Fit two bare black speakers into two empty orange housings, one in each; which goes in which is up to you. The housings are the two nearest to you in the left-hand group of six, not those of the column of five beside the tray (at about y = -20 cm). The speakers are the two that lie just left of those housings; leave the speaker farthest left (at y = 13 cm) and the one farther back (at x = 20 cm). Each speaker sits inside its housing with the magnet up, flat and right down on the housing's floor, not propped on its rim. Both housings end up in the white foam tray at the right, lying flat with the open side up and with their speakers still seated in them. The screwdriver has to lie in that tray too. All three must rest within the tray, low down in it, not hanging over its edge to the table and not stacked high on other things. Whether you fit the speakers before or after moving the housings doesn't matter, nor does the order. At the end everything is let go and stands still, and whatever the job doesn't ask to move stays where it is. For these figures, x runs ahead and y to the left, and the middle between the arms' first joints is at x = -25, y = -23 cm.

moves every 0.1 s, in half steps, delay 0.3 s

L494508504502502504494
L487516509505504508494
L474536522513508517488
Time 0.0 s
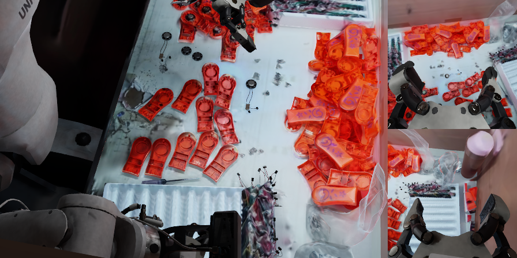C560 R516686292582557496495500400121e393682298 L537682410577556471467497406120e427669473

L462552531518512525488
L451570544524516534488
L442582552527520540488
L440586556529520542488
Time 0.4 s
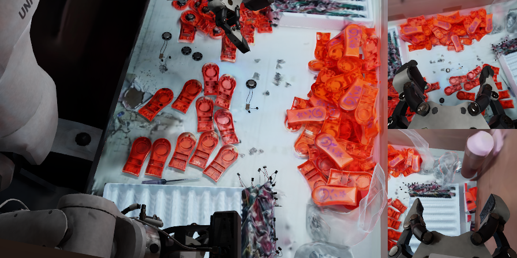C560 R516686292582557496495500400121e393682298 L533687412570565471462499407109e427667476

L440584552529518542488
L440584550529520542488e542460533
L440584550529520542488e548458532
L448580552529520538488
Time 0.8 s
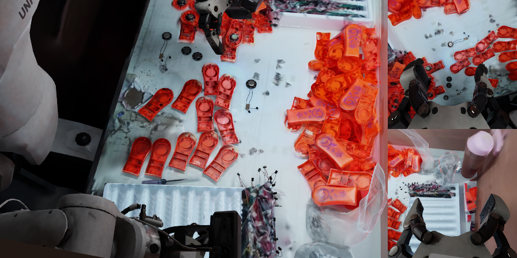C560 R516686292582557496495500400121e393682298 L520705422543587477449503414092e430661483

L451576540523518536488
L464564529518512527488e536486499
L472554522512510521488e536482503
L484534521509506511488
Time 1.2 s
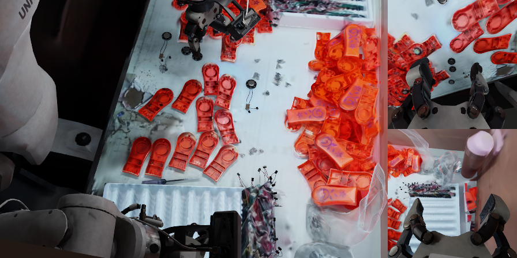C560 R516686292582557496495500400121e393682298 L508722432513599492436503423074e438656486

L489522509504502502488
L496510504500500500488e507484511
L496506504500500500488e507484511
L504500504502500498488
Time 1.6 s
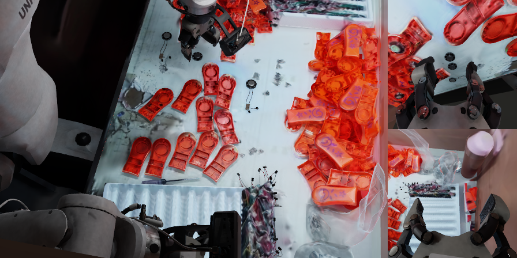C560 R516686292582557496495500400121e393682298 L503731436501600500432500427057e443654486

L500500500500500500488
L500500500500500500490
L500500500500500500495
hold
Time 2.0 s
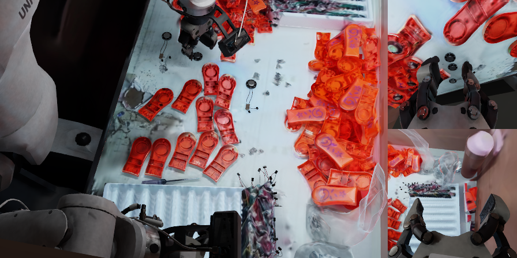C560 R516686292582557496495500400121e393682298 L502733437501600500432500427040e444652487

hold
hold
L502506500
L502512502
